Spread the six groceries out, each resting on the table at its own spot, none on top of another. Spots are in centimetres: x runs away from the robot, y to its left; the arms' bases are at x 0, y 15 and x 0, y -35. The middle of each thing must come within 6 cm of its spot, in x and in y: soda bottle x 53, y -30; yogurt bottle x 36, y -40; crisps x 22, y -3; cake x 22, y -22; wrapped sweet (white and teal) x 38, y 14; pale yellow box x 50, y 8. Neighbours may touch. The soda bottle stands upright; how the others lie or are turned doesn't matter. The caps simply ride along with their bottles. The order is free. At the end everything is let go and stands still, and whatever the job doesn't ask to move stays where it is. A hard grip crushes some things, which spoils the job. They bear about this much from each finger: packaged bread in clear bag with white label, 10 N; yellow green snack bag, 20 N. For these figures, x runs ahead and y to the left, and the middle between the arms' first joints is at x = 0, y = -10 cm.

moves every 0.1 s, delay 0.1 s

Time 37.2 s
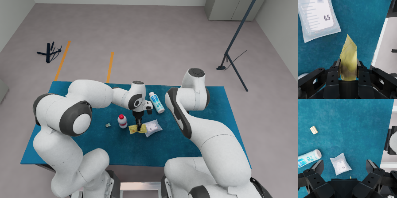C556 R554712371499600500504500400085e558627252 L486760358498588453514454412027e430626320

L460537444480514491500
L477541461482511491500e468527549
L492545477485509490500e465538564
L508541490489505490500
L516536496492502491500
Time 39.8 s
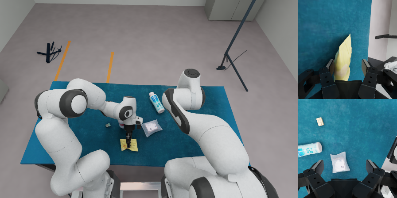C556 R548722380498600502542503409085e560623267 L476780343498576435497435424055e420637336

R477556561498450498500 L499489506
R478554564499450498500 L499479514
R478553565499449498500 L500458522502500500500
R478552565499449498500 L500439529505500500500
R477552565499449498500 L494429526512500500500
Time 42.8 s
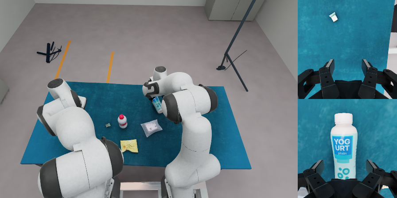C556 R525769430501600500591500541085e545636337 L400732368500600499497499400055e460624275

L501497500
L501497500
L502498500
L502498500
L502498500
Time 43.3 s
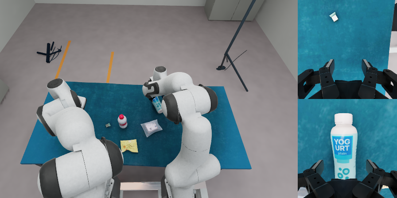C556 R525769430501600500591500541085e545636337 L400731369500600499496499400055e460624275

L501498499
hold
hold
hold
L501501498
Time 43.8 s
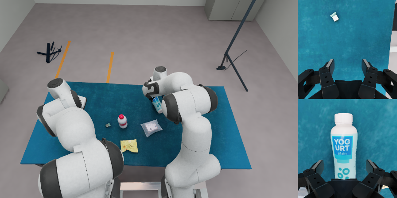C556 R525769430500600500591500541085e545636337 L400731369499600500496500400055e460625274

L501502498
L501502498
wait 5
R500510498
R501522498500498500500
R501533498
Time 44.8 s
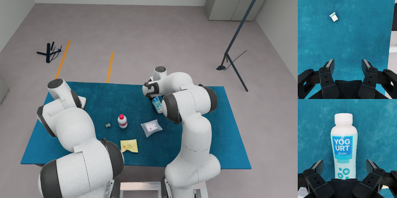C556 R525770429500600500591500541085e545637339 L400731368499600499496499400055e460625274

R501543498
R500543500
R500539501
R499527502
R499516504
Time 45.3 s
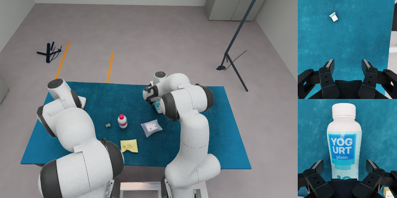C556 R526781428501600500591500542085e544640342 L401731368500600499496499400055e460625274

R499508505
R499505506
R499505505
R499506505
R499506504
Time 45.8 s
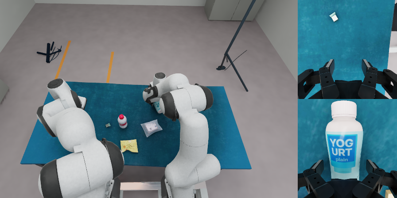C556 R525781428500600500591500542085e544641343 L401731368499600499496499400055e460625274

R499506503
R500505502
R500503502
hold
hold
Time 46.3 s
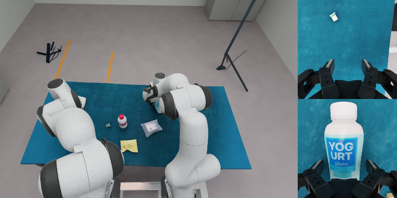C556 R525783429500600499591500542085e544643345 L401731368499600499496499400055e460625274

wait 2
R501499498
R501499498
R501499498
R501499498
R501499498
R501499498
R501499498
R501499498
R501499498
R501499498
R501499498
R501499498500500500460
R501498499500500500460
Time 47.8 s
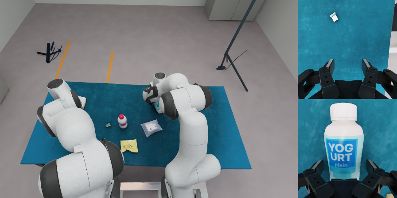C556 R525783429500600499591500542084e544643345 L401731368500600499496499400055e460625274

R501498499500500500460
R500498500500500500460
R500498499500500500460
R500498500500500500460
R500498500500500500460
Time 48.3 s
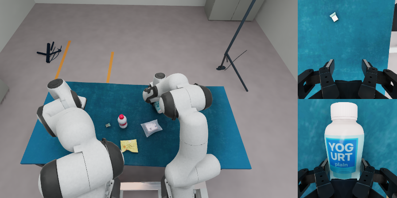C556 R525783429500600499591500542059e544643345 L401731368500600500496499400055e460625274

hold
hold
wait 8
R501491498
R502481497
R512477484
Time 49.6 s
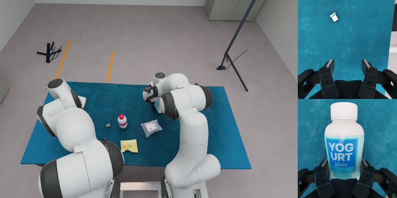C556 R526781429500600500591500542059e545640342 L401731368500600499496499400055e460625274

R523475471
R538481451
R550486436
R557491427
R559493423
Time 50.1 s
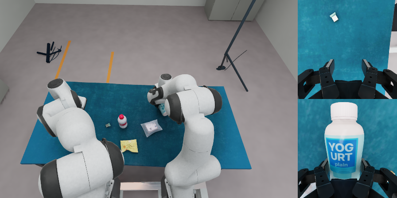C556 R538776414500600498591501542059e550633333 L401731368500600499496499400055e460625274

R559493422
R558492424
R555494429503500500490
R553496434504500500490
R541505449504500500490
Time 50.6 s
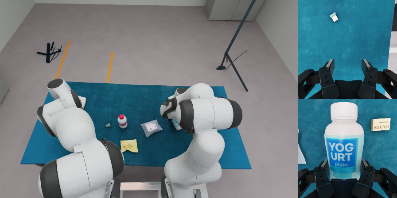C556 R562776383500600497591501542059e557624318 L401731368500600499496499400055e460625274

R531513463503500500490
R518518482
R509521497
R505516506
R504514509
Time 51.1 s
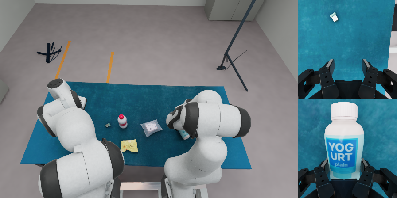C556 R568779374500600499590500543059e560623314 L401731368500600499496499400055e460625274

R503511510
R503508510
R503507511
R503506511
R503506510
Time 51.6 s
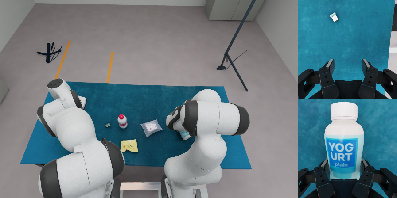C556 R568781375500600500591500542059e560624317 L401731368500600499496499400055e460625274

R502506508
R501505505
R500502503
hold
R499498499
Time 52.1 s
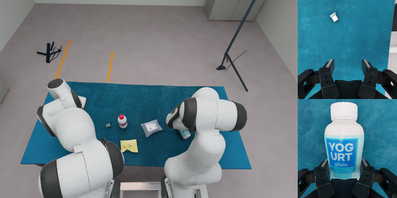C556 R569783377500600499591500542059e560625319 L401731368500600499496499400055e460625274

R499497499
R499497498
R500497498
R500497498
R500497498
R500497498
R500497498
R500497498
R500497498
R500497498
R499498498
R499498498
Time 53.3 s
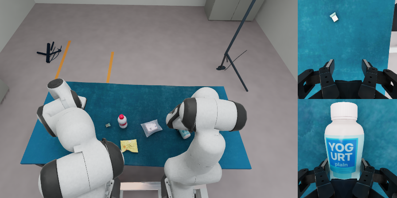C556 R569782377500600500591500542059e560625319 L401731368500600499496499400055e460625274

hold
hold
hold
hold
hold
R500501500500500500525
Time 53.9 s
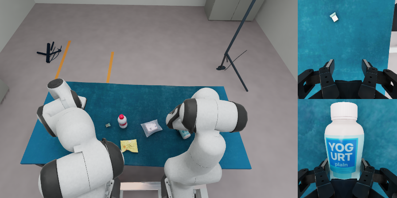C556 R568782376500600500591500542059e560624318 L401731368500600499496499400055e460625274

R500501500500500500525
R500501500500500500525
R500501500500500500519
R500501500500500500507
hold
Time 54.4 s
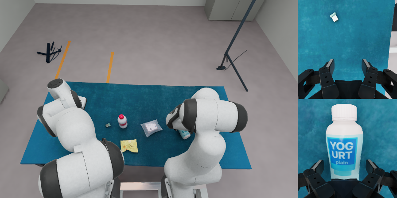C556 R568782377500600500591500542084e560624317 L401731368500600499496499400055e460625274

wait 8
R500489503
R500477506
R500458521
R500441536
R501434554500501499500
R501435566
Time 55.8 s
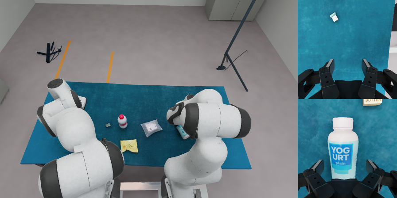C556 R568767387498600501591501542084e559622311 L401731368500600499496499400055e460625274

R502452572
R502471576499502498500
R503505569498502498500
R503534563496503498500
R502564548495503498500
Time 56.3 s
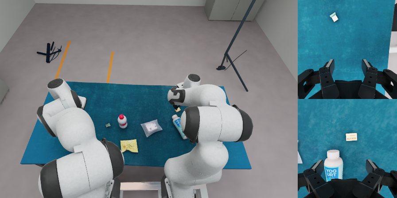C556 R567757409499600503591500542084e559625316 L401731368500600499496499400055e460625274

R501581537496503499500
R500580526497502499500
R500571518
R501551514
R501535513
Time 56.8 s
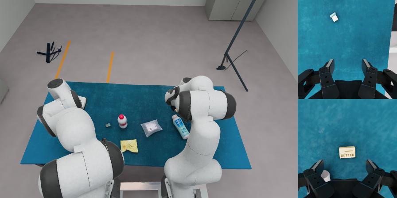C556 R567781414500600499591500541084e559633335 L401731368500600499496499400055e460625274

R502519512
R501509511
R501504510
R501504509
R501504508
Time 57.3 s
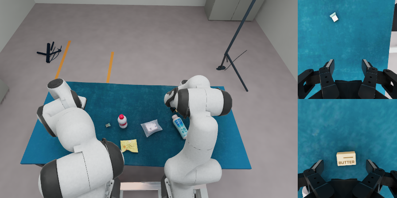C556 R567785415500600499591500541084e559637340 L401731368500600499496499400055e460625274

R501504507
R501505506
R501505505
R500505503
R500503502
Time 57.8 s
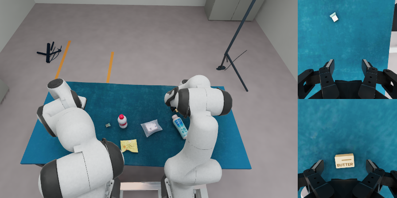C556 R568785417500600499592500540084e559637340 L401731368500600499496499400055e460625274

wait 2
R500498499
R500498499
R500498499
R500498499
R500498499
R500498499
R500498499
R500498499
R500498499
R500498499
R500498499
R500498499
R500498499
R500498499500500500460
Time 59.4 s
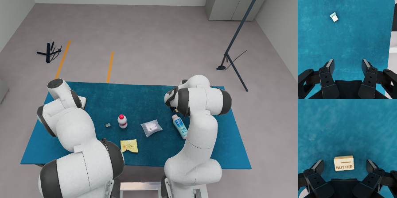C556 R568786418500600499592500540084e559638341 L401731368500600499496499400055e460625274

R500498498500500500460
R500499498500500500460
R500500498500500500460
R500500497500500500460
R500500497500500500460
